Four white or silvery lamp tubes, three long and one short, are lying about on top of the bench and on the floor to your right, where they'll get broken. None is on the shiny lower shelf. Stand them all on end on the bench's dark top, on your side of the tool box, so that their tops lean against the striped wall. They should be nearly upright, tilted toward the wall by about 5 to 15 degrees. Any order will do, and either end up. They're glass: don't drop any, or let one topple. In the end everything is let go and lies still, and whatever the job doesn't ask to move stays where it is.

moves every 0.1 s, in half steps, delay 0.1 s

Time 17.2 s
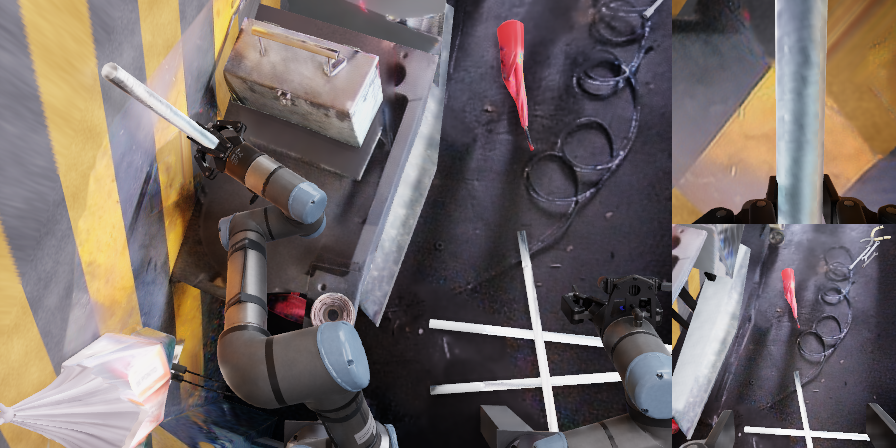C578 R578809272500588548600501499088 L382829355418516555445505417031

L500510500
L502510501
L502510501
L502510501
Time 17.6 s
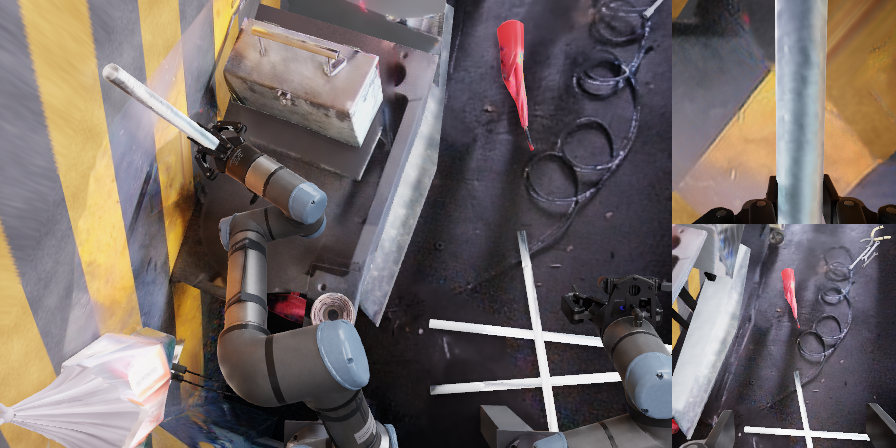C578 R578809272500588548600501499088 L382830355418516555445505417031

L502510501
L503510499
L501510498
L501510498
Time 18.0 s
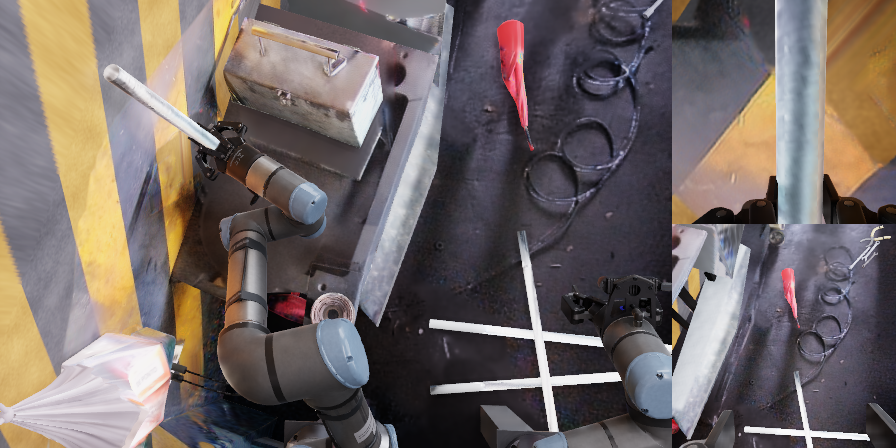C578 R578809272500588548600501499088 L382831355418516555445505417031

L501510498
L502510501
L500500500
hold
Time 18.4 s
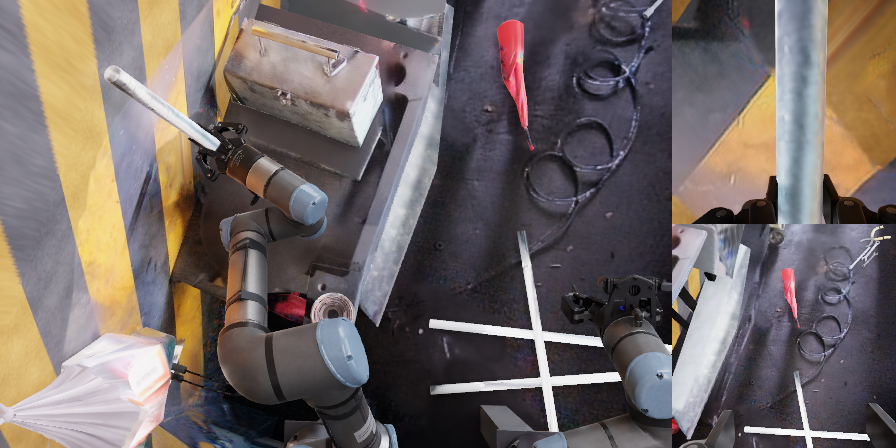C578 R578809272500588548600501499088 L382831355418516555445505417031

L500498500
L500496500
L500494500
L500492500
L500490500
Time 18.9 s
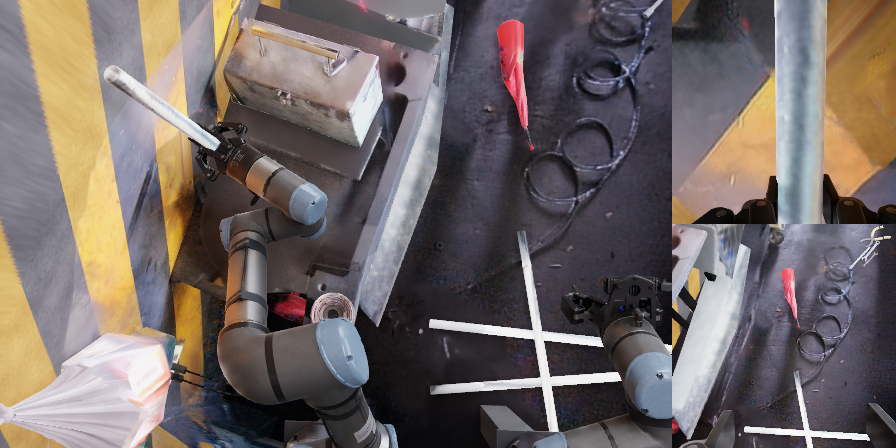C578 R578809272500588548600501499088 L382831355418516555445505417031

L500490500
L500490500
L500492500
L500494500
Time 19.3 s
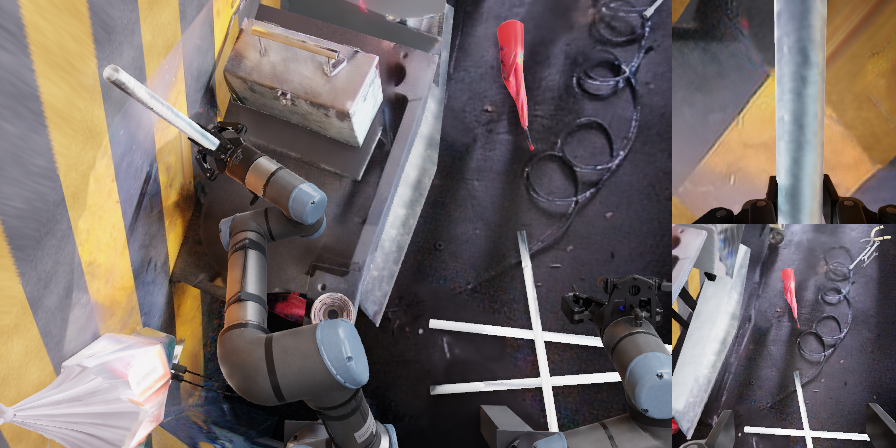C578 R578809272500588548600501499088 L382831355418517555445505417031

L500494500
L497498501
L495502502
L492506502499500497490
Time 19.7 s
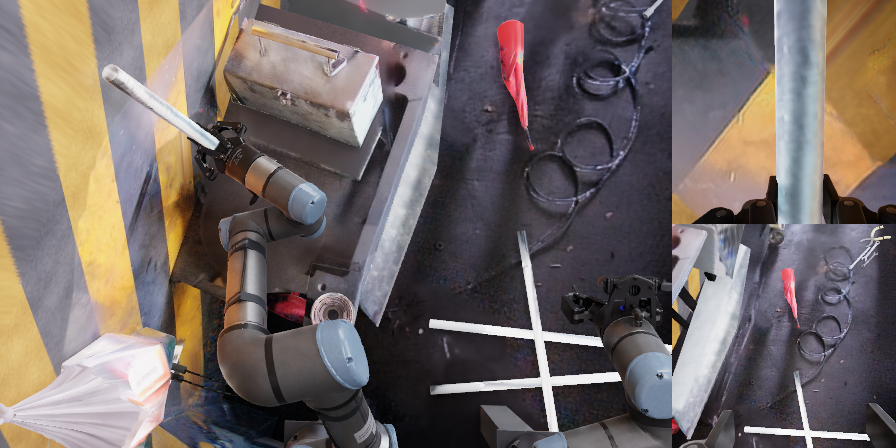C578 R578809272500588548600501499088 L382830355418516555445505417031

L491508504
L492508502
L492508502500500496490
L495506502499500497526
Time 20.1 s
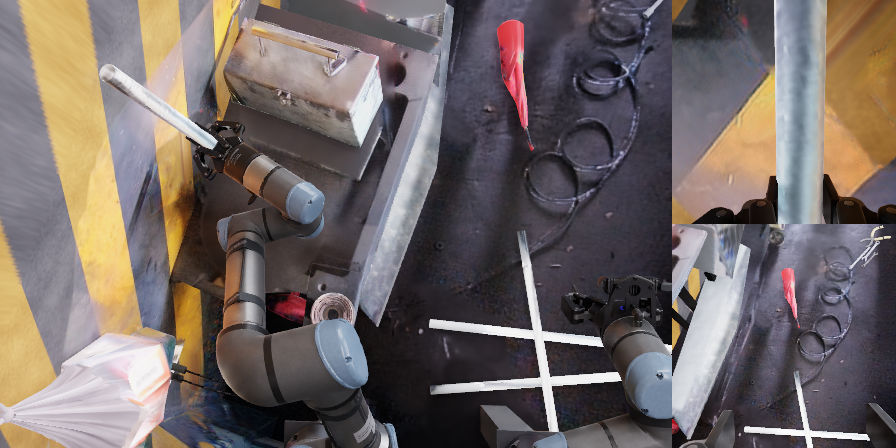C578 R578809272500588548600501499088 L381831355418517555445505417031

L497504501499500497526
L500504500501500498526
L500502500500500500526
L501502498500500500519
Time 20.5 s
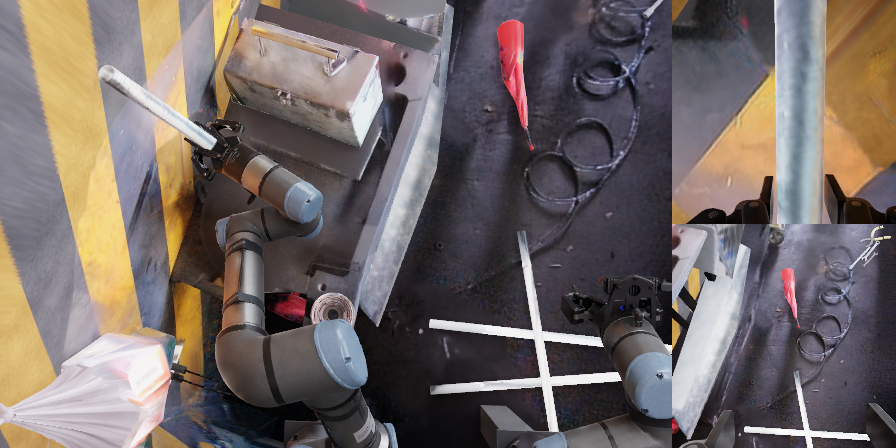C578 R578809272500588548600501499088 L380831356418518555445506417053

hold
L511494493
L521486487
L538466473501502498500
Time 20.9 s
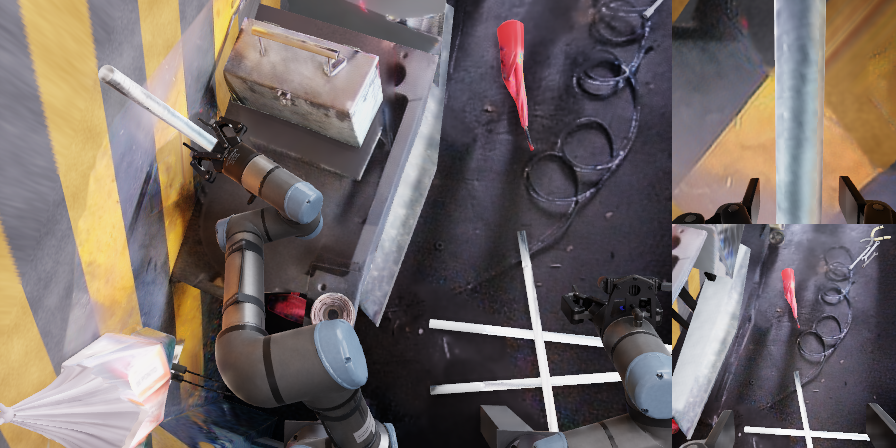C578 R578809272500588548600501499088 L381831355418518555445506417057

L549448461503506495500
L553428452505518487500
L553412443510528478500
L554388432512538475500
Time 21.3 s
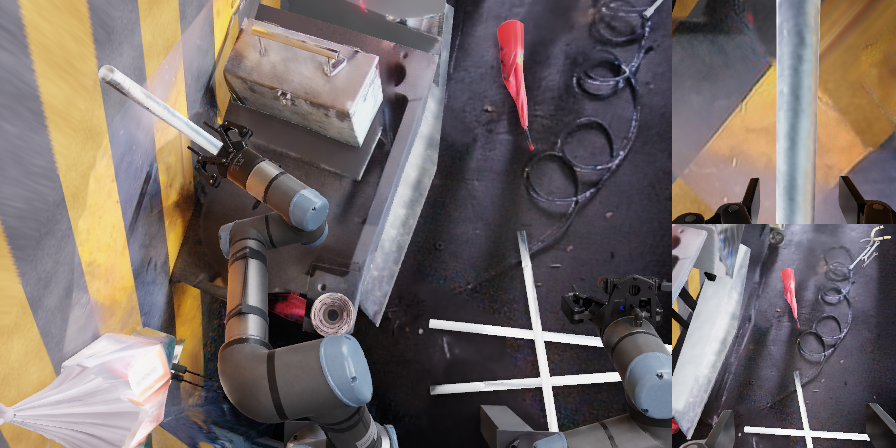C578 R578809272500588548600501499088 L386826351420519557443508418057

L555370423514542471500
L559356416515542474500
L547386433511530481500
L548382431512528484500
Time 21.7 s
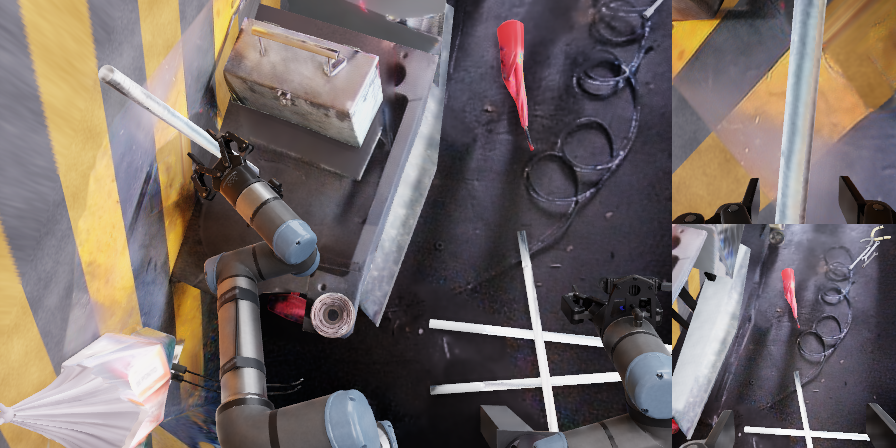C578 R578809272500588548600501499088 L393808342435524572431521431057

L550376427511524488500
L553362422510522490500
L557348415510520494500
L545382433507514495500
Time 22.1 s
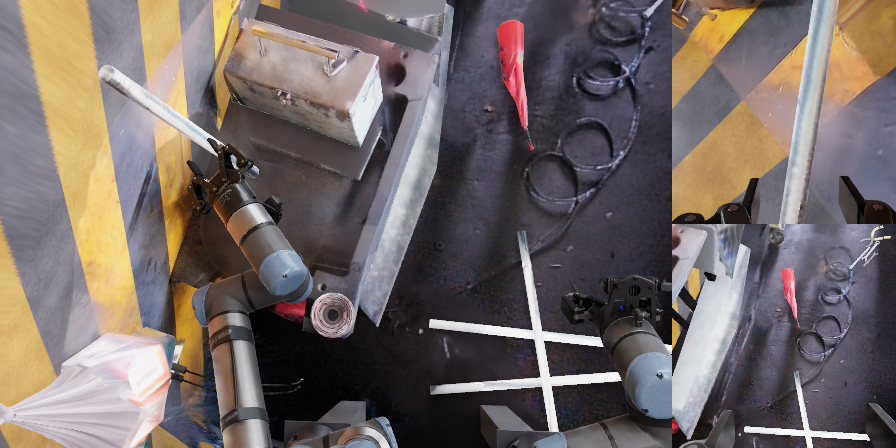C578 R578809272500588548600501499088 L399793333444524579426527439057

L548378431508512498500
L549374429507510499500
L553358422508510502500
L559344416509508505500
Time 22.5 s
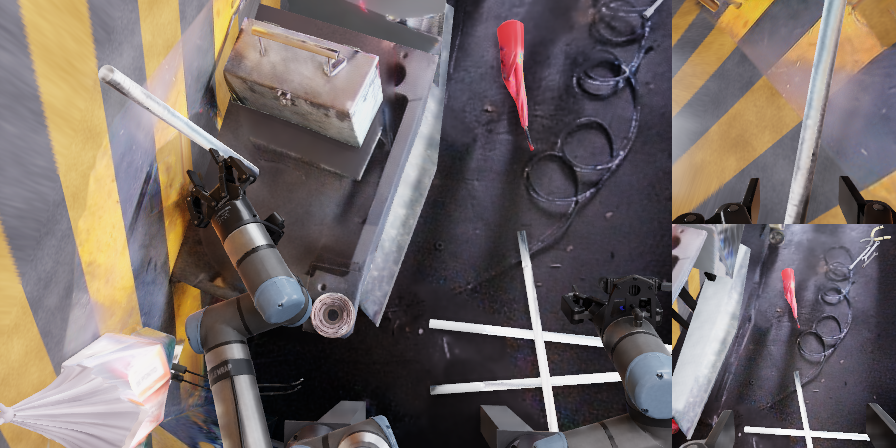C578 R578809272500588548600501499088 L404780326448522582423530443057

L546378434507506504500
L547374433506506506500
L549370429506506506500
L555358423505504507500
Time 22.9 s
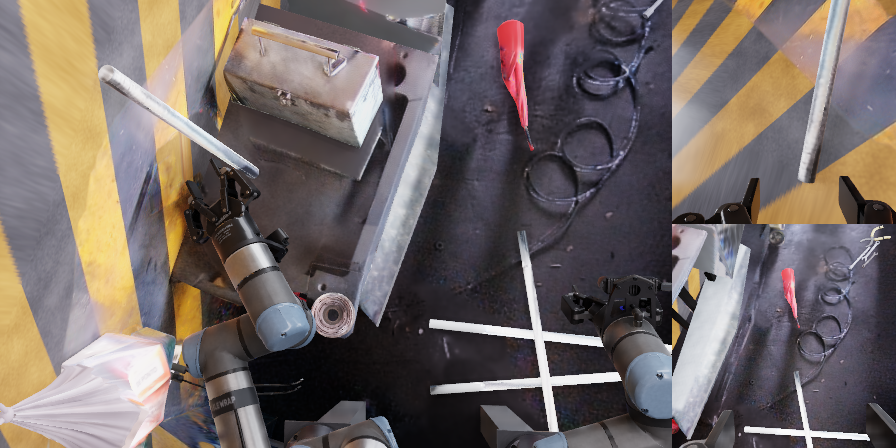C578 R578809272500588548600501499088 L410764317450518584421530446057

L559346416506504510500
L547378433505502507500
L547376430504502509500
L548370426506500510500
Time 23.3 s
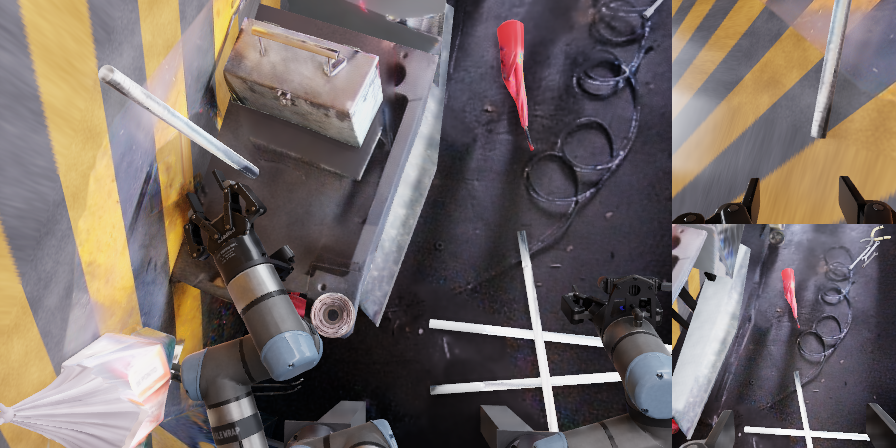C578 R578809272500588548600501499088 L417746307450514586419529448057

L554358420506500510500
L558346413507500513500
L546380432504500509500
L547376430503500511500
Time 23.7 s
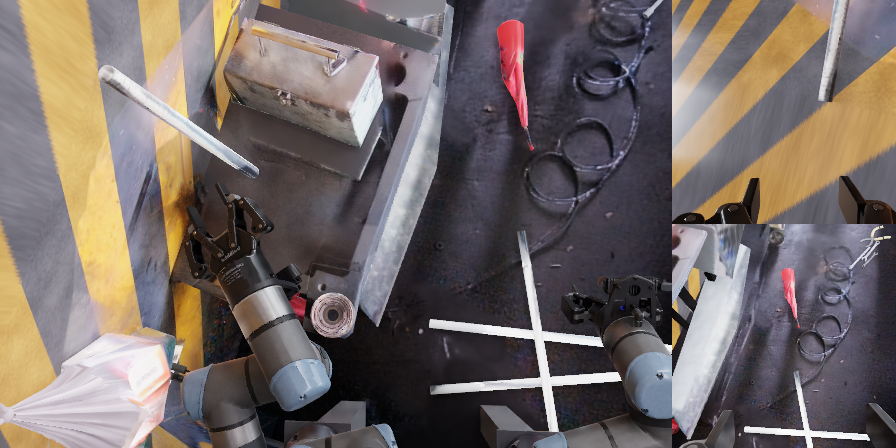C578 R578809272500588548600501499088 L422731299450511586418527449057

L547378430503498511500
L548370426505498512500
L548374428505498512500
L543382432505498512500
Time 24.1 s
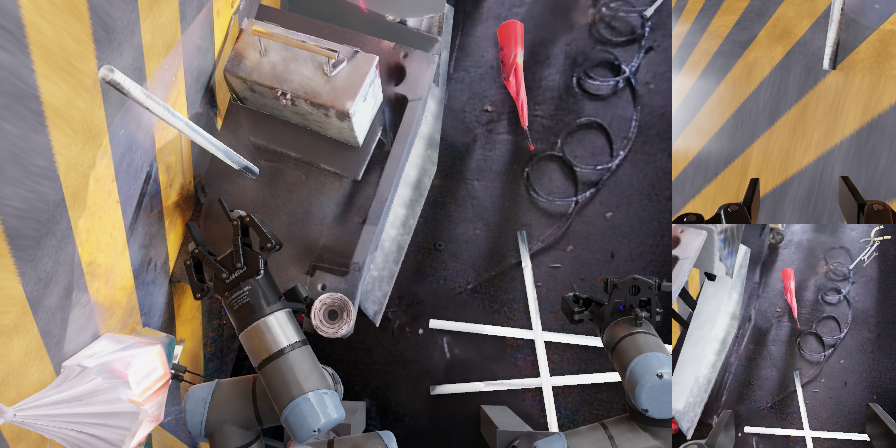C578 R578809272500588548600501499088 L428717291449507586417524449057

L536404444504500509500
L527424456502500508500
L518450471
L513468482
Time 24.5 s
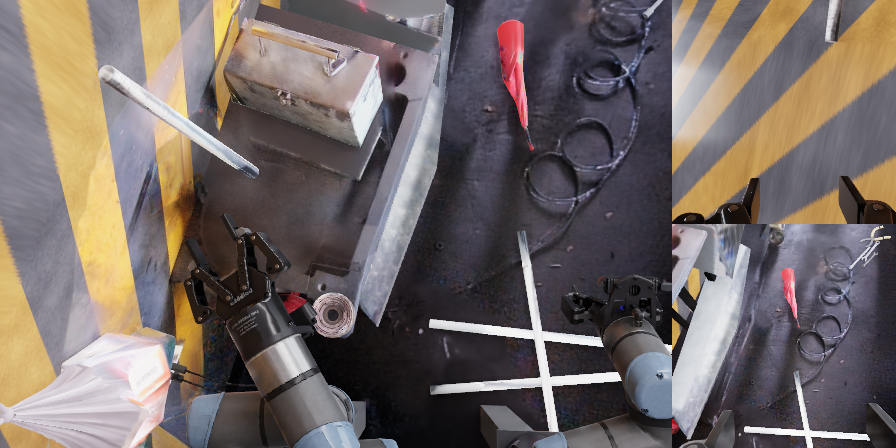C578 R578809272500588548600501499088 L433703283449503586416521449057

L508484491
L504492498
L501496498
hold
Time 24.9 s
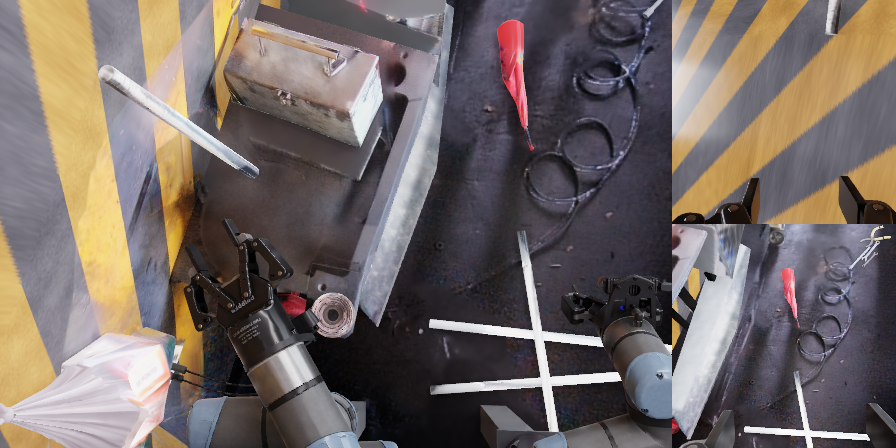C578 R578809272500588548600501499088 L434701282449502586416520450057

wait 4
R499504506
R497514521498500499500
R494530547497500498500
R491554577492498498500
R487582608489498496500
